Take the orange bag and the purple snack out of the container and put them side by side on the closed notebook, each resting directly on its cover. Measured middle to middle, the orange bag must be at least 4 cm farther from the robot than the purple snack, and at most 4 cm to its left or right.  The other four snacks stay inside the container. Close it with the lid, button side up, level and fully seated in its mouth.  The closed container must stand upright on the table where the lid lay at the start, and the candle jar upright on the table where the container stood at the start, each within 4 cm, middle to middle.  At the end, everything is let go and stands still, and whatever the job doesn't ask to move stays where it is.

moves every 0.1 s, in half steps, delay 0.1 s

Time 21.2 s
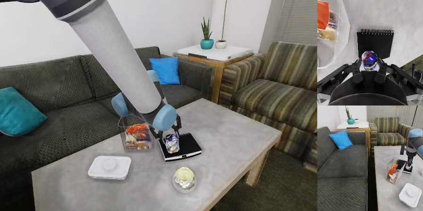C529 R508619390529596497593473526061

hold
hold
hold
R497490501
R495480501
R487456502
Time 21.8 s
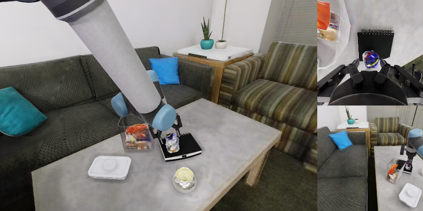C529 R508618390529596497593473525068

R485438502
R486414503
R490402506
R488396509
R479398511
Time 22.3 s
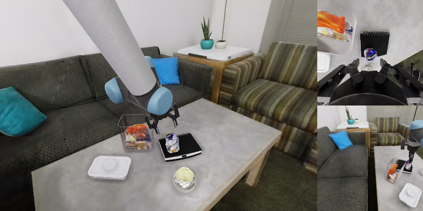C529 R504604390529596496593473526068

R457424521497486501500
R438446530495470501500
R419472542492458502500
R412482543492458502500
R421490539492464502500
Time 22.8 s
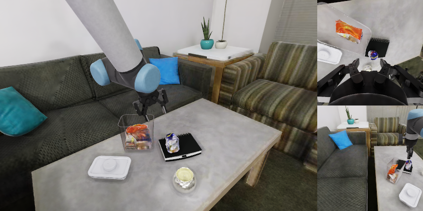C529 R492592395528596498587475543068

R434490533495470501500
R458490524497480501500
R471490518497488501500
R490490508
R498490508
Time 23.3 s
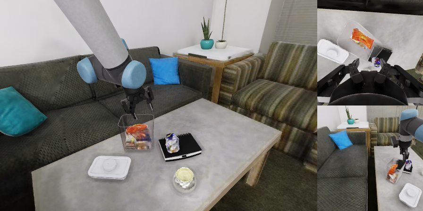C529 R480592400527596498578479558068

R504490505
R504490505
R502490504
R502490504
R503494502
hold
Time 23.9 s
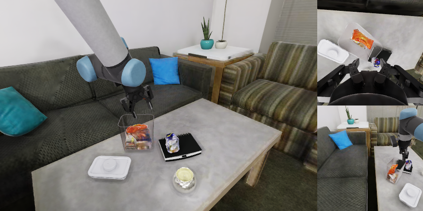C529 R479591401527596499578479559068

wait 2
R496508507503498499495
R491518511504496500495
R479540523507494500485
R473556530509492501489
R476566528507492500487
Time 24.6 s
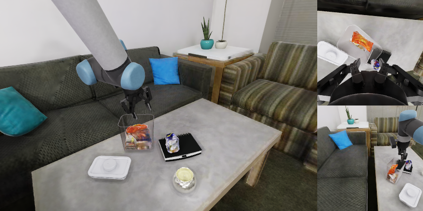C529 R478594404528596503576477560057

R486562520504494500500
R499560509
R504560505
R509552501
R507544500
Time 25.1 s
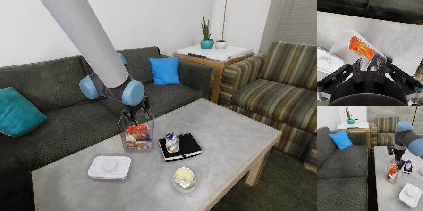C529 R477606408528596506574474562049

R505538499
R505536499
R505534496
R505530496
R502522497
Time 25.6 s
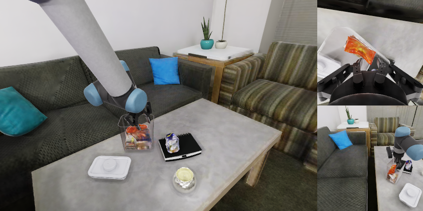C529 R478613408528596506574474562049

R501514498
R499510495
R499510495
R499510495
R498510496
R497510493
R497510493
R499508497
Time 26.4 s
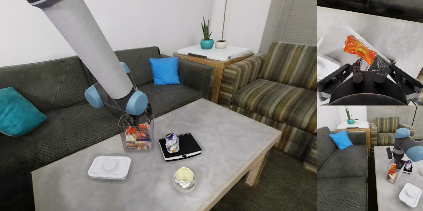C529 R479614408528596506574475562049

R499506497
R499506497
R498506496
R499504497
R499504497
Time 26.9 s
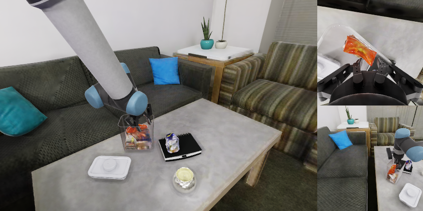C529 R479615408528596506574475562049

R499504497
R499504497
R499504497
R499504497
R498504499
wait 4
R500500500500500500460
R500500500500500500460
R500500500500500500462
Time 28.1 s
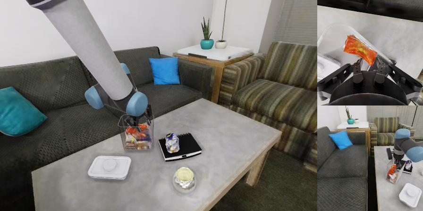C529 R479615408527596506575475562039

R500500500500500500477
R500500500500500500480
R500500500500500500481
R500500500500500500482
R500500500500500500483
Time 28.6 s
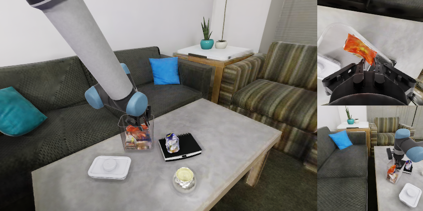C529 R479615408527596506575475562025

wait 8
R500488500
R500478500
R500456500
R502440501
R502412501
R502398501
R515398502
